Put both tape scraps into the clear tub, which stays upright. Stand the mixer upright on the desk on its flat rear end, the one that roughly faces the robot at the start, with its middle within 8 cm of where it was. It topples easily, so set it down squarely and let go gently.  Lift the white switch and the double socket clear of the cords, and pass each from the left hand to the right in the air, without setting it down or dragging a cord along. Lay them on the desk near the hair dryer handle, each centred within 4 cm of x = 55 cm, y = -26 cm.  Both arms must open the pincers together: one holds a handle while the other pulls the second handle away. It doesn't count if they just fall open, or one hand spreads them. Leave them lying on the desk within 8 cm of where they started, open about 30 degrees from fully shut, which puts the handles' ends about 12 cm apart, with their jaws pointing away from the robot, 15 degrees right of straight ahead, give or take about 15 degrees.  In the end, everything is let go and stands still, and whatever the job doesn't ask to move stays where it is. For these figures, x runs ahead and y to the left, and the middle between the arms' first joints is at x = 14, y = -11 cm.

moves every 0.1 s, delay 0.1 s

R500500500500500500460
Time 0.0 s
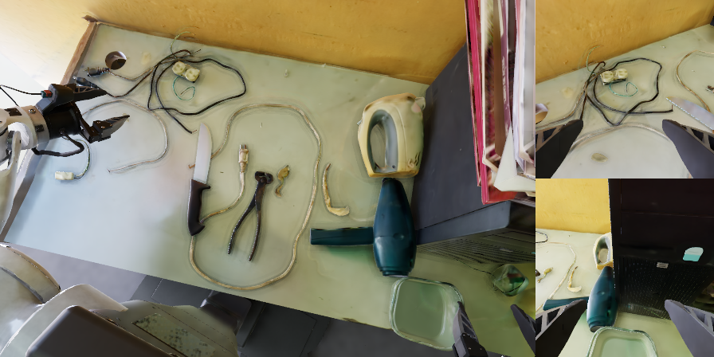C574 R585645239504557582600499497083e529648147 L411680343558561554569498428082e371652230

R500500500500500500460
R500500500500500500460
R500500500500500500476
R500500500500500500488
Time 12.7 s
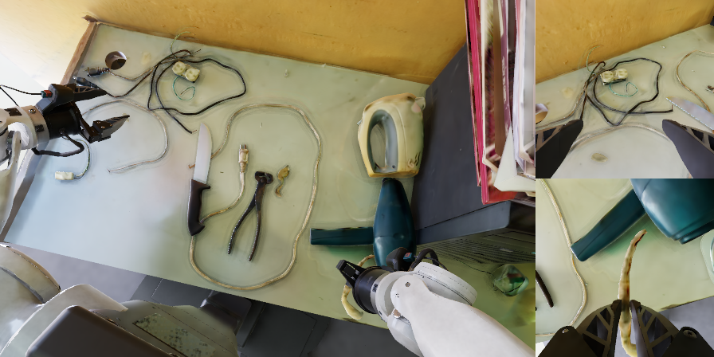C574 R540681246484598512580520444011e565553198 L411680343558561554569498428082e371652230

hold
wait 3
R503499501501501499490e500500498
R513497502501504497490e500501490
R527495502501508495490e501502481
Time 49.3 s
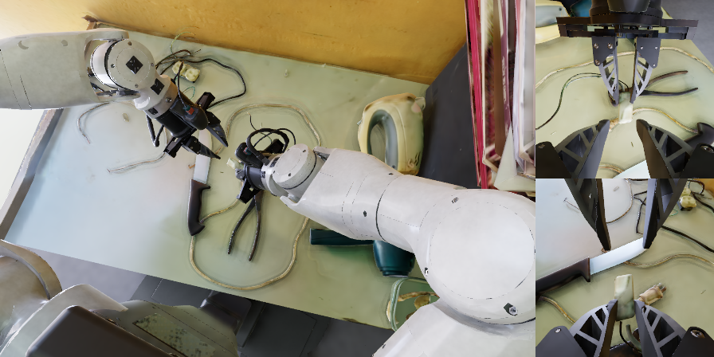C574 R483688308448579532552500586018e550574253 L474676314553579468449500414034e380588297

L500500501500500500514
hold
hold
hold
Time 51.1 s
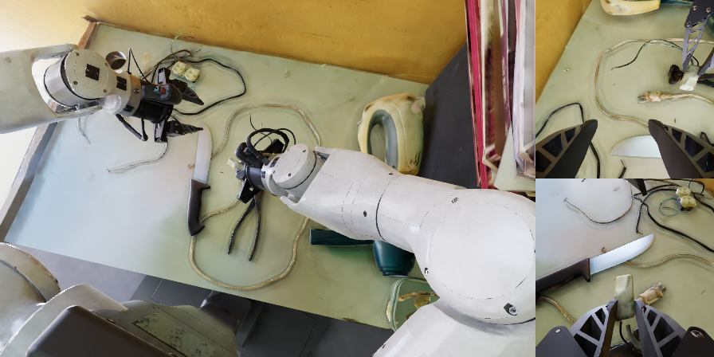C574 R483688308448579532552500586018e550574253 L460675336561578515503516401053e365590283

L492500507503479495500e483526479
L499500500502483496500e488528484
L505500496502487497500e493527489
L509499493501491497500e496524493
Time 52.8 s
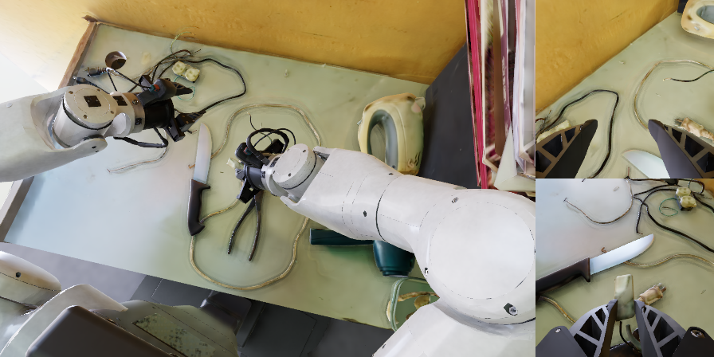C574 R483688308448579532552500586018e550574253 L458675344557567548555512418053e358613272

L491507538494478487500e508520506
L492513538491477487500e511521509
L493516538490475487500e514521513
L495520535489475488500e518520516
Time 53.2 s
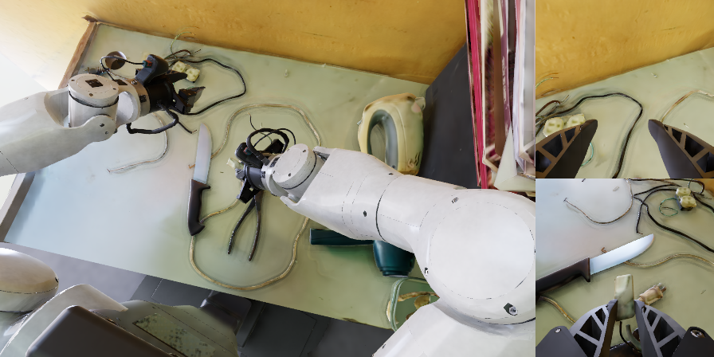C574 R483688308448579532552500586018e550574253 L456679359552563558580490441053e362621275

L498525531488476491500e521518520
L500527527487477493500e525514524
L503526523486478495500e527509526
L503525518485478498500e529504528
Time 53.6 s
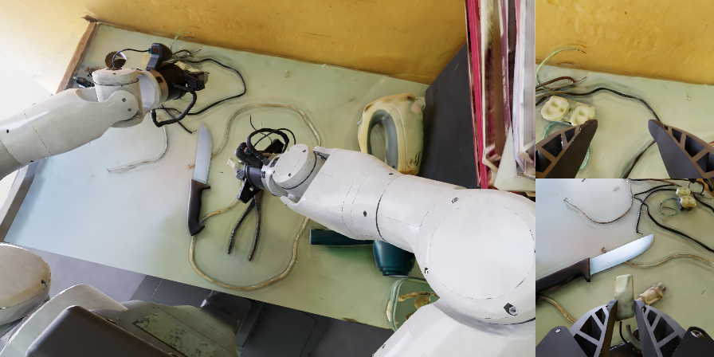C574 R483688308448579532552500586018e550574253 L455690370539569561592470476053e371628284

L504521514486480501500e530499528
L502516511487482503500e530493528
L500510509488483505500e529489526
L497504507489485507500e528485524
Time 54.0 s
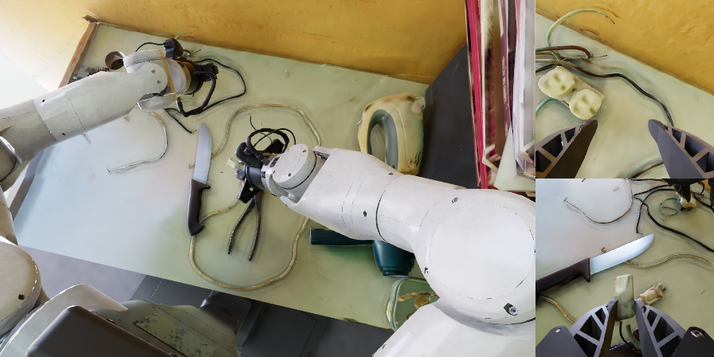C574 R483688308448579532552500586018e550574253 L457700374520582553595470511053e383627295

L495499506491486507500e525483521
L492494507493487507500e522482517
L492491505494489506500e519483514
L492489505496491506500e515484510
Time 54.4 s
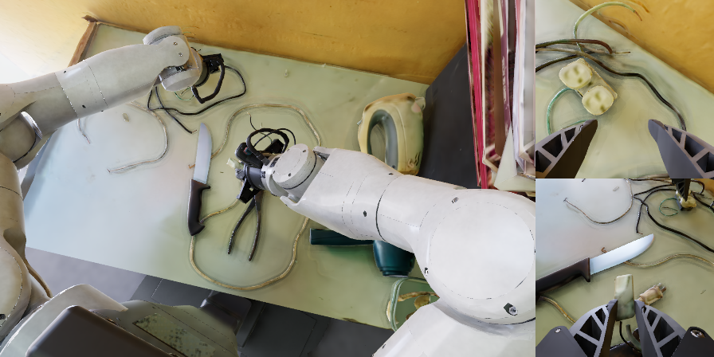C574 R483688308448579532552500586018e550574253 L455700375502590543592482533053e394621303

L493491504498493505500e511488507
L496494503499496502500e506493504
L497497502e502497501
L498499502
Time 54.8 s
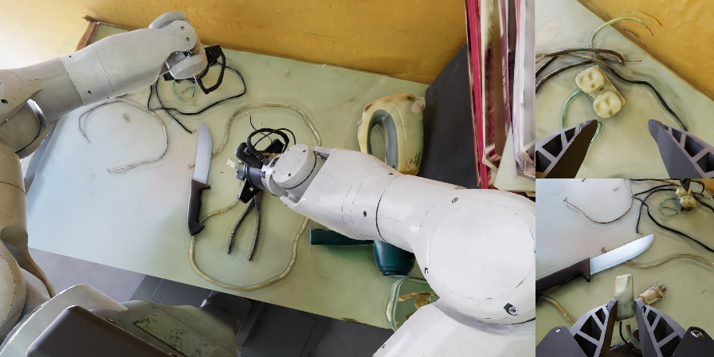C574 R483688308448579532552500586018e550574253 L453697376494592540590487542053e398617306

hold
hold
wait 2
L500502500500498501500e505500502
L499509501499493504500e515501505
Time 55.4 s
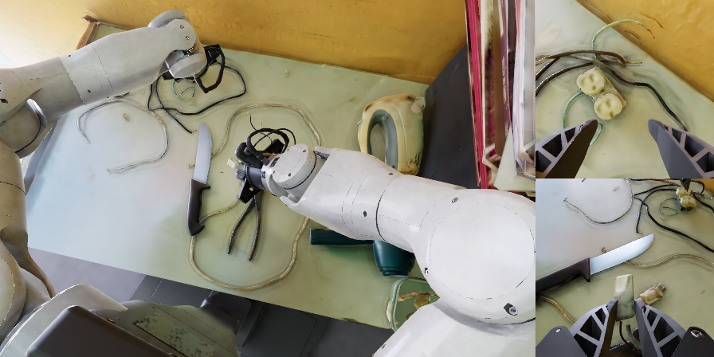C574 R483688308448579532552500586018e550574253 L453697376494592540590488542053e399617306

L497515502498486507500e529502508
L494516503499481510500e539501509
L493511504502478512500e546500507
L494503504504476512500e549498504
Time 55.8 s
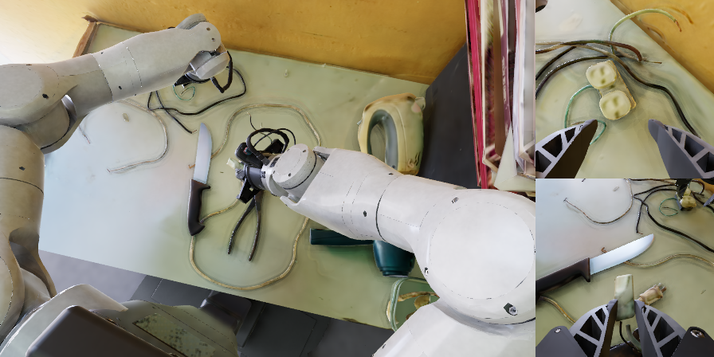C574 R483688308448579532552500586018e550574253 L452703376475590535579498561053e411617309

L497494504506477510500e548497501
L499487505508479509500e542496498
L502486504508484507500e534496497
L502489503506490503500e520497497
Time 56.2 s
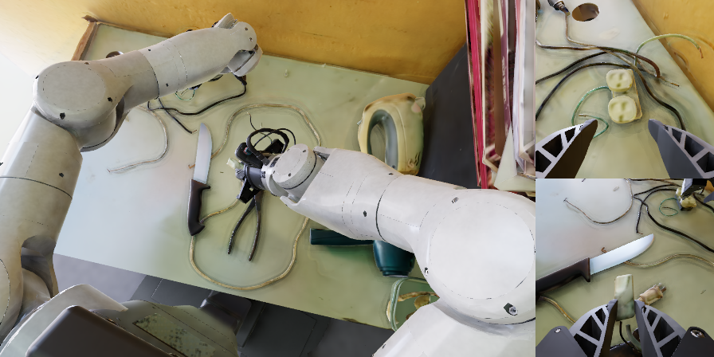C574 R483688308448579532552500586018e550574253 L452700377452582531556502583053e429616309

L499494503502496501500e507499499
L499499501
hold
hold
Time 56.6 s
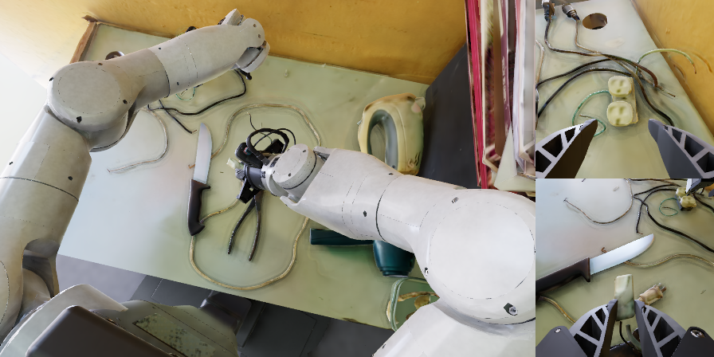C574 R483688308448579532552500586018e550574253 L452698378449581530551500586053e434615309

hold
R501500500499501501490e500500500
R503502499499505502490e500499500
R508504499498511503490e499498500
R513506497496516503490e498496500
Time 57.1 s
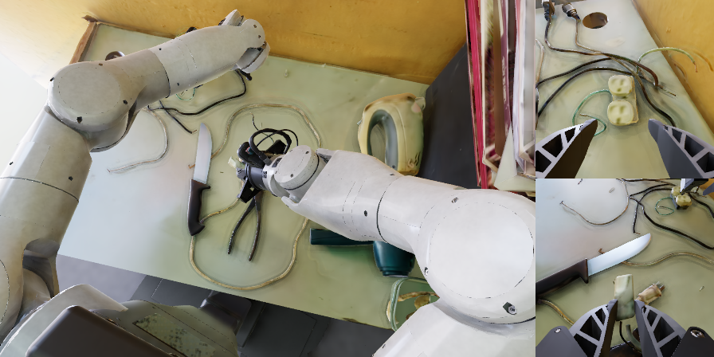C574 R484688308448578534557502582018e550574253 L452698378449581530551500586053e434616309

R520508498496520503490e497495500
R527511498496524503490e497495500
R537514496495527501490e497495499
R546515493495529499490e496494499
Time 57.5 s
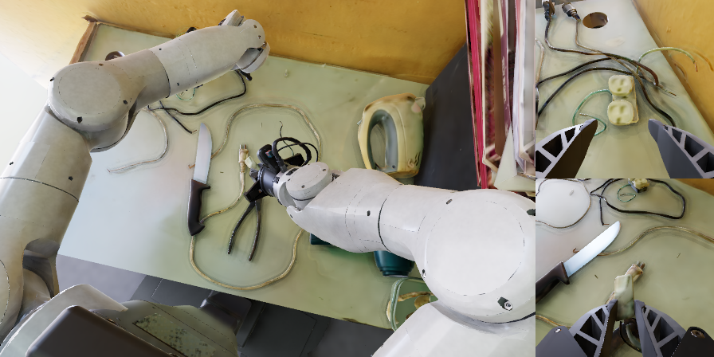C574 R494692308457578545580510559018e549572253 L452698378449581530551500586053e434616309

R554514491495531497490e496493499
R559513486495531494490e496493499
R559511482496529493490e497494499
R556509479497526493490e497495499
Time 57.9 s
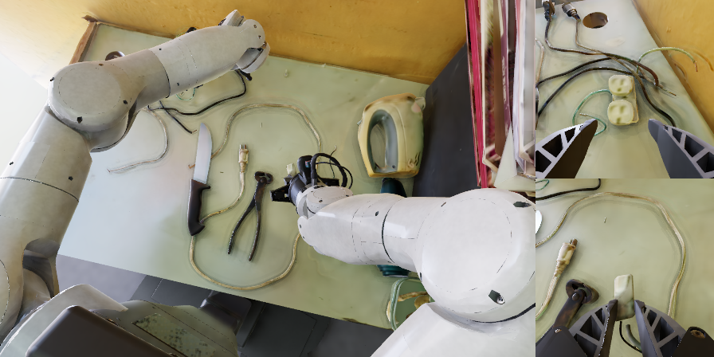C574 R517697304485583554598507516018e547570252 L452698378449581530551500586053e434616309

R549506479497522493490e497496499
R537503482497517494490e498496499
R522501489499510496490e498498500
R509500495500503499490e499499500
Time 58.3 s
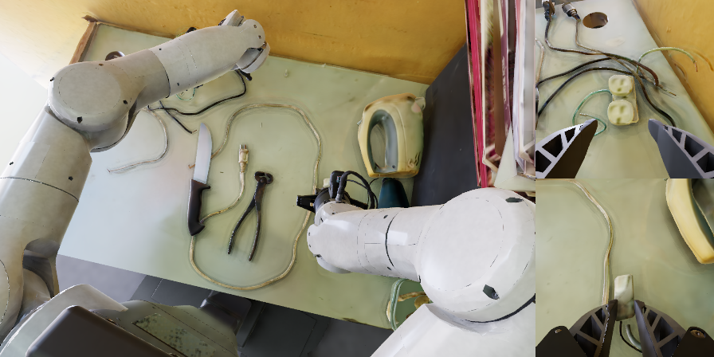C574 R535700297508585552599499487018e547568252 L452698378449581530551500586053e434616309

R502500498
hold
hold
hold
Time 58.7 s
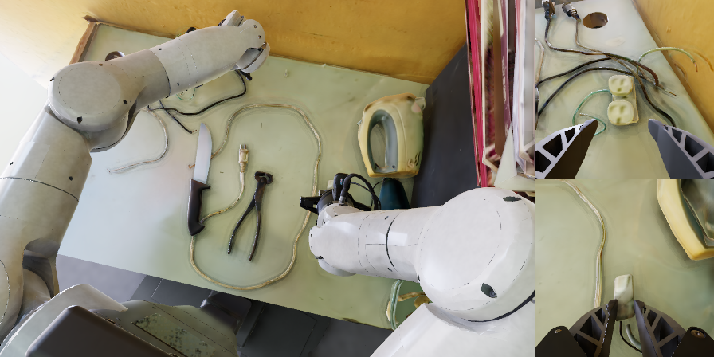C574 R536700296509585552599498486018e546569252 L452698378449581530551500586053e434616309

R500509500e496507507
R500526500e490521518
R501531499e490526519
R500518497e495515510
R500505499
